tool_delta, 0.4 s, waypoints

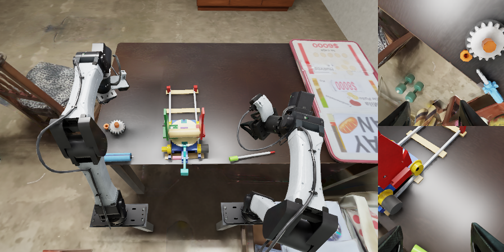R 227 606 383, -50 68 55, 73 -2 68, 59. L -341 638 512, -34 92 19, 53 35 -77, 43. Camera 843, 1 86 51, 100 -2 0

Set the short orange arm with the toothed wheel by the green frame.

R513498502505508499501 L463514569486469561499
